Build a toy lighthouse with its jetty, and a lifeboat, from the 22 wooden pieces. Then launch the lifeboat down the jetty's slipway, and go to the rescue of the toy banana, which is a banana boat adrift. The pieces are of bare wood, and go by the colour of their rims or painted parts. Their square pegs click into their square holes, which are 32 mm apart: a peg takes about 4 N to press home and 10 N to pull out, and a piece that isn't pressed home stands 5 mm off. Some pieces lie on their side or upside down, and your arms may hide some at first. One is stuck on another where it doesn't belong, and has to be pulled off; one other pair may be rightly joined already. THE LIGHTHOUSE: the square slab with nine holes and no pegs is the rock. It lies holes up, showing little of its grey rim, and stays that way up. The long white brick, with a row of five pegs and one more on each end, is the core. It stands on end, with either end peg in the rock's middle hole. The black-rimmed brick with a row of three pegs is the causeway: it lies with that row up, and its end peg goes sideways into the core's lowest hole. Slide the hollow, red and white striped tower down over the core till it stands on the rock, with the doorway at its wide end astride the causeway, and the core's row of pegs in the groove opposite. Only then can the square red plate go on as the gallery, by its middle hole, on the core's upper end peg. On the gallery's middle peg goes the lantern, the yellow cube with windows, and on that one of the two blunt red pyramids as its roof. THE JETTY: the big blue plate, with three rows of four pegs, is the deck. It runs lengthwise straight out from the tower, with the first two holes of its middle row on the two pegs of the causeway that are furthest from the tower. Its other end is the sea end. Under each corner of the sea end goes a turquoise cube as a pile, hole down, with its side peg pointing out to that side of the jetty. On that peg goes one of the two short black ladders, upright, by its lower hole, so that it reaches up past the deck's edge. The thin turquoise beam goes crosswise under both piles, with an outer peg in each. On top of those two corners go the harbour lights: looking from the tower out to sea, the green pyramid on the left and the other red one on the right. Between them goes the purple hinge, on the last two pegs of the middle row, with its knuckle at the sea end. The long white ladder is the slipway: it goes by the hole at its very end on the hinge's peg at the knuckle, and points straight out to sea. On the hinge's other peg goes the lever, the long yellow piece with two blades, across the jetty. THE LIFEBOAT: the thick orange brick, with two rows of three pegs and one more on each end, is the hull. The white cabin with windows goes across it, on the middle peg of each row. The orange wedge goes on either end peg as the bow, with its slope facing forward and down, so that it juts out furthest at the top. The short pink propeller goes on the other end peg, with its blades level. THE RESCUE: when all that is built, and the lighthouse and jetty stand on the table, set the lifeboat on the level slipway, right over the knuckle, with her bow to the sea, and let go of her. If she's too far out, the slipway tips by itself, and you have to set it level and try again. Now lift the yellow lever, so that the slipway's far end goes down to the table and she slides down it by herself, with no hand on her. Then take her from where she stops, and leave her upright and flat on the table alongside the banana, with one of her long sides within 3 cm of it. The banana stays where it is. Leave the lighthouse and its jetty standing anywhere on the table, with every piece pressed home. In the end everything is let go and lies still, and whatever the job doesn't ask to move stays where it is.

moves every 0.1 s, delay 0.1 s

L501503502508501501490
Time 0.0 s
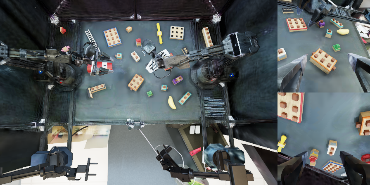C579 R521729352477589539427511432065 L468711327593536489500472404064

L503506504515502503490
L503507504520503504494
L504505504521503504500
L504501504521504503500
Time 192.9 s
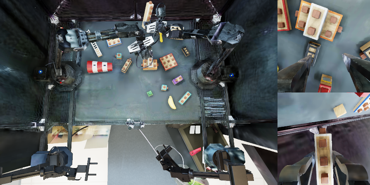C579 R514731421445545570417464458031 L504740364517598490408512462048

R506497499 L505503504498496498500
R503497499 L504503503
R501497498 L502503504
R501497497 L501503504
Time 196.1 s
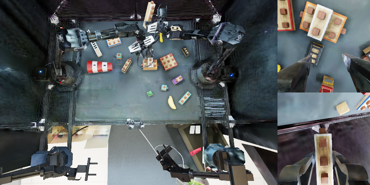C579 R515730421446544572416465459031 L505740365520597489409514460048

L501504502
L500504502
L501503502
L500504502
R516505503502505498490 L509504504496495497500
R529509505504510498490 L517504505493490494500
R530509505504510498490 L518504506493490494500
R534507505504512497490 L519500506493490493500
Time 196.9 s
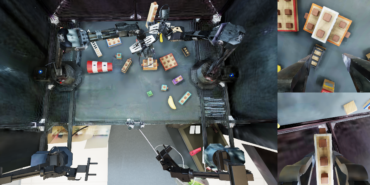C579 R523732422453542578412469464031 L509741365525596486414516452048

R538504505505513497490 L521497506492490492500
R537504503505512497490 L519497506493490493500
R539505501505512495490 L519496508493489493500
R540504500505513494490 L520495509492489492500
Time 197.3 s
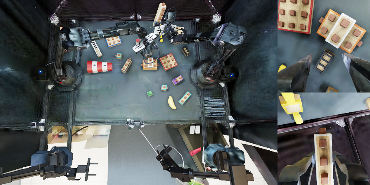C579 R536733423467538586406474476031 L515741365535592482421518441048

R539504499505512494490 L519494509492489492500
R540504498505512493490 L519495511492489492500
R542503497505512492490 L519494513492488492500
R541503496504512492490 L519493512492489493500
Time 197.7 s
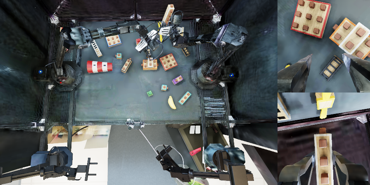C579 R550733423483534593402483489031 L522740366545587478431519430048

R541502495504512492490 L518494513492488493500
R542502493504512491490 L519493514492488492500
R540503493504511491490 L517495515493489492500
R538508492504511491490 L518495518492487492500
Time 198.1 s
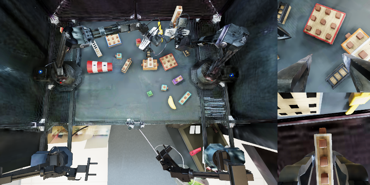C579 R564732421500529596400493502031 L528738369555581478442517421048

R539515491503511490490 L520496520490485491500
R528515493502507492490 L515497516493489493500
R515521496500503495490 L514496519492488493500
R505525498 L516497523491485492500
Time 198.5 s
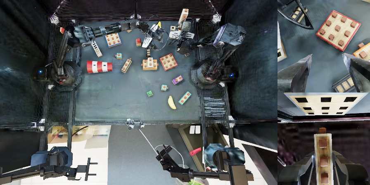C579 R574735419511525596401500511031 L534738373564574479455514412048

R504521499 L517498528490483492500
R502513499 L517498530489482491500
R503508499 L514500534489482491500
R503507499 L513499534490481492500
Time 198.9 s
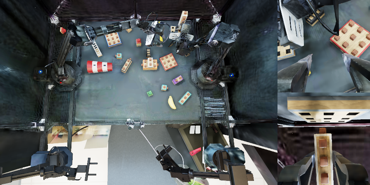C579 R574738419511525596401501511031 L540738380574565484474506404048

R503507499 L511500536490481492500
R503507499 L509500537490481492500
R503507499 L507502537490481493500
R502507499 L505501539490481493500
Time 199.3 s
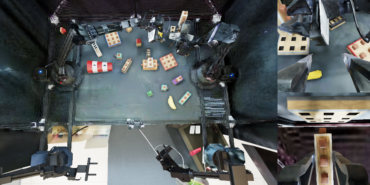C579 R574738419511525596401501511031 L544739390582557494496495400048

R503507499 L503503538491482494500
R502506499 L501502534493484494500
R502507499 L500502528494487495500
R503507498 L500501519496492497500
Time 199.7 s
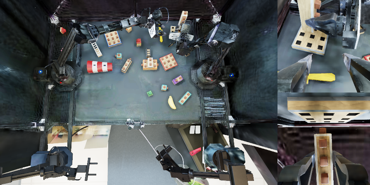C579 R574738419511525596401501511031 L546739401585552505515485402048

R503507499 L500501514497494498500
R502507499 L499501514498494498500
R502507499 L500500514498494498500
R503507498 L499500515498494498500
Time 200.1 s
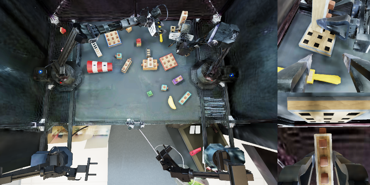C579 R574738419511525596401501511031 L546740404586551509521481404048

R503506499 L499500514498495498500
R503507499 L499499515498495498500
R503506499 L498500514499495498500
R503506499 L500497512499496498500
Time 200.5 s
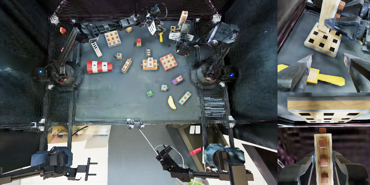C579 R574738419511525596401501511031 L546741407586550512526477406048

R503507498 L499498508
R502507498 L500498506
R502507499 L500498504
R502506499 L500496505
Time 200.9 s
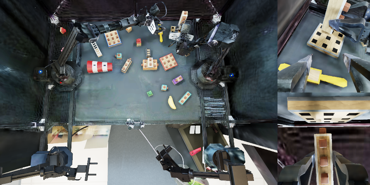C579 R574738419511525596401501511031 L546741408586550513528476407048

R502507499 L500497504
R503507499 L500496505
R503506499 L500497505
R502506499 L501497503
R502507498 L500497505
R503507499 L501497503
R503506499 L500498504
R503506499 L501496503
R503507499 L500496504
R502507499 L500497504
R501506497499500501490 L500497504
R500505494499500502490 L500496504
R498505492498499502490 L501497503
R497505492498499502490 L500497505
R499508495498499501490 L500497504
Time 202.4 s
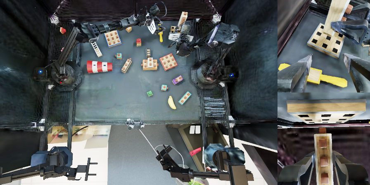C579 R572739417509526596400499510031 L546741409586549513528476407048

R501512496498499499490 L501497503
R502512498 L500499503
R501513498 L500498503
R500512500 L500499503
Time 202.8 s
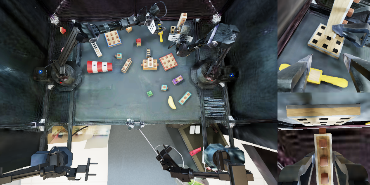C579 R572740417508526596400499509031 L546741409586549513528476407048

R500510500 L500499503
R500507500 L500496503
R500506500 L500496503
R499506500 L501499502
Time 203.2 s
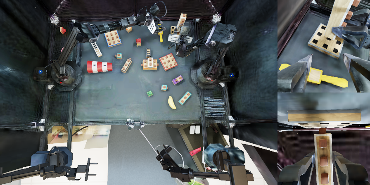C579 R572741417508526596400500508031 L546741409586549513528476407048

R501505500 L501497502
R500505500 L500498502
R500504500 L501497502
R500505500 L501499502
R501506500 L501497502
R501505500
R501505500
R500505500 L500497502
R500505500
R500505500 L500499502
R500505500 L500499502
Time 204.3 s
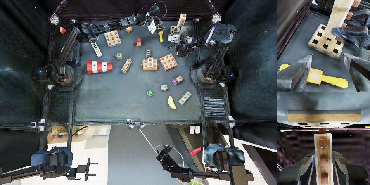C579 R572741417508526596400500508031 L546741409586549513528476407048

R500505500 L500497503
R500505500
R501505500 L500498502
R501505500
R500505500
R501506500
R501505500
R500506500
R501505500 L499499503
R501505500 L501498500
R501505500 L501498499
R500505500
R500505500
R500505500 L501498500
R501505500
R501505500 L501499499
R501505500 L501498498
R501505500
R502505499499501502490
R504505498499501503490
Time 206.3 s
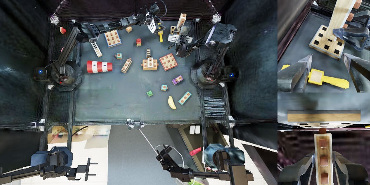C579 R572741417508526596400499509031 L546741410586549514528477407048

R504507498
R505509498499501499490
R502509499
R500510499499500499490 L500502498
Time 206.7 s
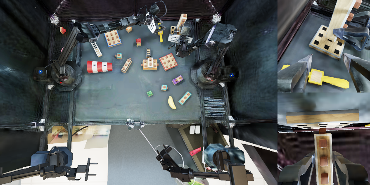C579 R572742417508527596400497509031 L546741410586549514528477407048

R501508500
R500508500 L501498498
R501510500
R501511500
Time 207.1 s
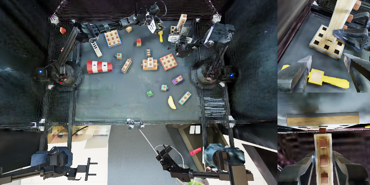C579 R572743417507526596400497509031 L546741410586549514528477407048

R502510500
R501508500
R501508500
R501507501
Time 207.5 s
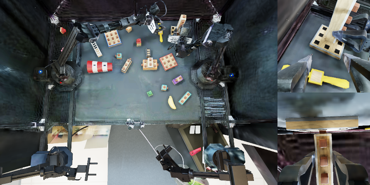C579 R572744417508526596400498509031 L546741410586549514528477407048

R500506501
R500506501
R500505501
R501506501
R500506500 L500501498
R500507500
R500506501
R501506501
R500506500
R500506500
R502506500
R501506500
R501507500
R500506500
R503511499
R507515498498502499490
R507516497497501498490
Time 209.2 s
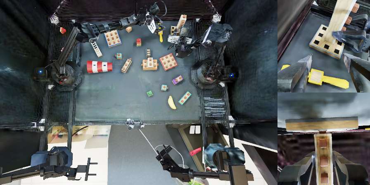C579 R572744417508526596400497509031 L546741410586549513528476407048

R507517496496501498490
R507516495495501498490
R508514496496501498490
R507514496496501498490
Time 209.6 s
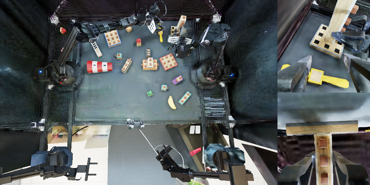C579 R572745417508526596400497509031 L546741410586549513528477407048

R506513497496501498490 L501498499
R506513497496501498490
R507513497496501498490
R508514496496501498490
R507514496496501498490
R506514496496501498490 L501498501
R504509499497501499490
R500504501499501500490
R502505501
R501505500
R501506500 L501499498
R502506500
R501506500
R502506500
R501505500
R501506500
R500505500
R501506500
R501506500
R502506500
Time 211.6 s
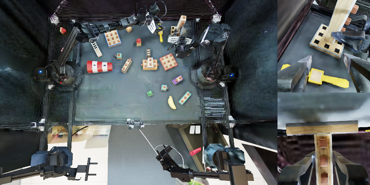C579 R572745417508526596400497509031 L546741410586549513528476407048

R502506500
R502506500
R502506500
R501506500
R501506500
R501507500
R501506500
R501505500
R501505500
R501506500
R502494499 L494489483506504503500
R503482499499501500490 L486478468513508507500
R490477498500497501490 L482475463515510508500
R475479496500492502490 L483475463514510507500
R467483495500489502490 L482484471511508507500
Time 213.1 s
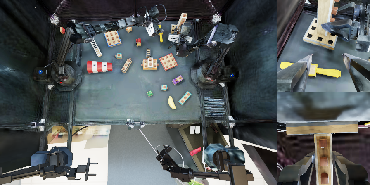C579 R570739416505527596400497506031 L541735399583554512520492402048

R460486493500487503490 L478487477511507507500
R457489491499485502490 L476488477511508507500
R457491491499485502490 L477489477511507506500
R456490488500485502490 L477491476511507506500
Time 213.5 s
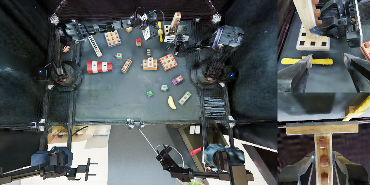C579 R556735413489528595401495490031 L533731392580559512511506401048

R457490487500485502490 L476490474512508506500
R457489485500485502490 L475493475511508507500
R459489484500485502490 L474495477511508507500
R458487482501485502490 L472496478511508506500
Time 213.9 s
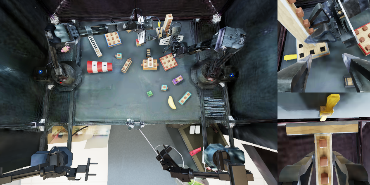C579 R543732408473529592404494474031 L524727385577563513500520402048

R460488482501486502490 L472497478511508506500
R461487480501486502490 L471499478511508506500
R461487478501485502490 L471499477511508506500
R462486478501486502490 L471501480511508506500
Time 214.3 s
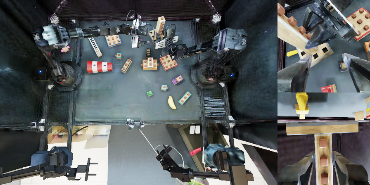C579 R530729401458528586409493458031 L514725378574565514489533406048

R463485477501486502490 L471502479511508506500
R463486475501485502490 L469504482511508506500
R465486474502485502490 L470505481511508505500
R466490472502485501490 L469506482511508505500
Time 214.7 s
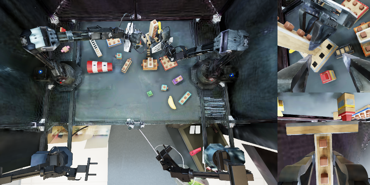C579 R519726393444527578418492444031 L503723372572567516478544413048

R465492470501485501490 L467508482512508506500
R466493470501486501490 L469509484511508506500
R468495468501486501490 L469510484510508506500
R469498467502486500490 L468512485510508506500
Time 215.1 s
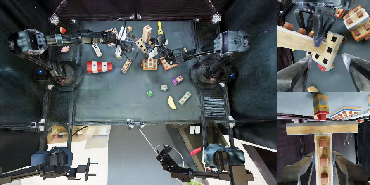C579 R509724383432526568428493431031 L493722367571568518468555423048

R469500467502486500490 L468513486511508506500
R471503466502486501490 L468515485511509506500
R471505463501486501490 L468516486511509506500
R474505465501487501490 L469516487510508505500
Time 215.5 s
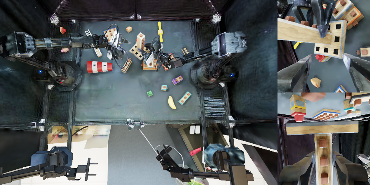C579 R500724371422524557440495420031 L481722364570568520458563435048

R475506463501486500490 L469518487511508505500
R476505462501486501490 L468520486511509506500
R477508463501487500490 L470521488510509506500
R479508462501487500490 L481518493506505505500
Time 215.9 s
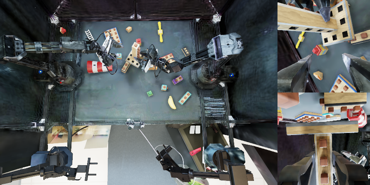C579 R493727358414524544454497411031 L471724360571567522449570449048

R480507459500486500490 L491515498502502504500
R482509461500487500490 L496515499500500504500
R484509459500487500490 L499514499499500503500
R485509459500487500490 L499514500499499504500
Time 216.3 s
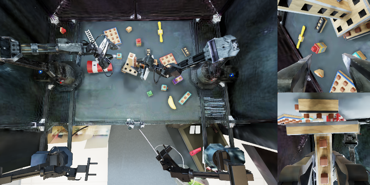C579 R487730345408525531468498405031 L469724360571567523448571453048

R486509459499487500490 L499513499499500504500
R487509458500487500490 L499514500498499504500
R490511459500487499490 L499513499499500503500
R491511458500487499490 L499513500499500503500
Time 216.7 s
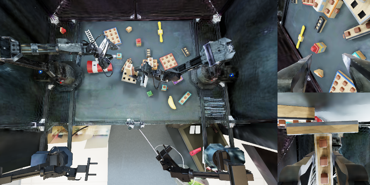C579 R484734331405526516483499402031 L469724360570567523448571453048

R493515463499488499490 L499514500499500503500
R494517468499490500490 L499514500499500504500
R495516476499493500490 L499514500498499504500
R496509485499496501490 L498514500499499504500
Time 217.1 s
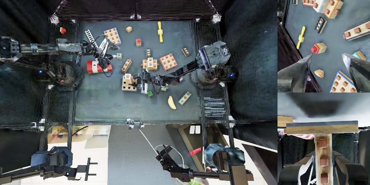C579 R483739320404528505495499400031 L469724360571567523448571453048

R496509492 L500513500499499503500
R497511497 L499513500499500503500
R497512498 L499513500498500503500
R497509499 L499514499498500503500
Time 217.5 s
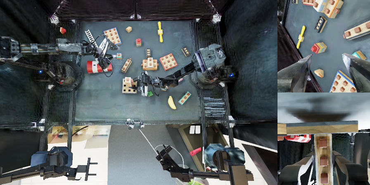C579 R483744318404528503497499400031 L469724359571567522447571453048

R497505499 L499514500498499504500
R496504499 L499514502499499504500
R496502499 L498514501499499504500
R497505499 L499513501499499503500
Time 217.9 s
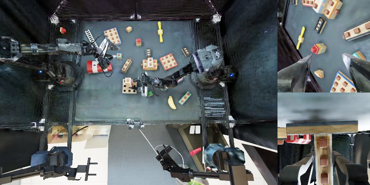C579 R483745318404527503497499400031 L469724359571567522447571454048

R497506499 L500513501499499503500
R498509499 L499515501498499504500
R499511499 L499514500498499504500
R499511500 L499513500498499504500
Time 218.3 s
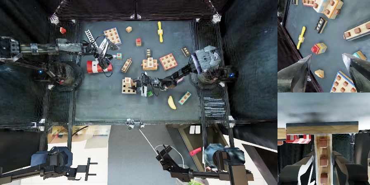C579 R482745318403525503496498400031 L469724359571567522447571453048

R500510499 L499515501498499504500
R500509499 L499514501498499504500
R501510499 L500512501499499503500
R501509499 L499513502499499503500
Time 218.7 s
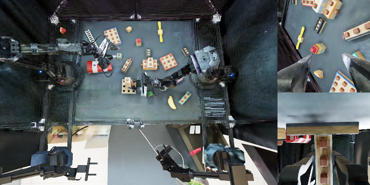C579 R482745318403524503496498400031 L469724359571567522447571453048

R501510499500499497490 L500513501499499503500
R501509499 L499513500499499503500
R501510500 L499512501499499503500
R501509500 L500513500498499503500
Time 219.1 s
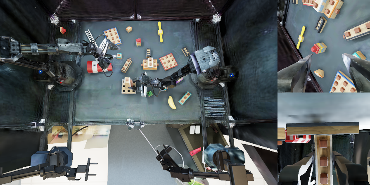C579 R482745318403524503497499400031 L469724360571567523448571453048

R502509499 L499514500498499504500
R501510500 L499513499498500504500
R501509499 L499514500499500504500
R501510499 L500513501499499503500
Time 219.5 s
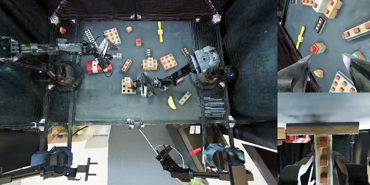C579 R482745318403524503497499400031 L469724359570567522447571453048

R501509499 L500512501499499503500
R501510499 L500513501498499503500
R501509498 L499513501498499503500
R502510499 L499513500499499503500
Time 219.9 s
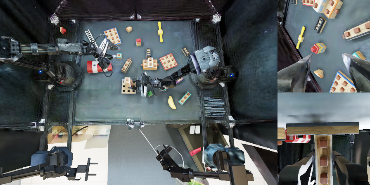C579 R482745318403524503497499400031 L469724359571567522448571453048

R502510499 L499514501499499504500
R501510499 L499514500499499504500
R502511499500500497490 L499514500499499504500
R502511499 L500513500498500504500
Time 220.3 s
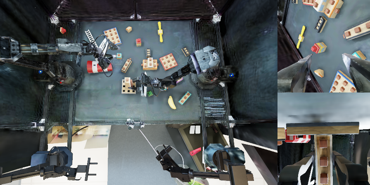C579 R482745318403524503497499400031 L469724360571567523448571453048

R502511499500500497490 L500513500498500503500
R502510499500500497490 L500513501498499503500
R501511499499500497490 L499513501499499503500
R501509499 L499514502499499504500
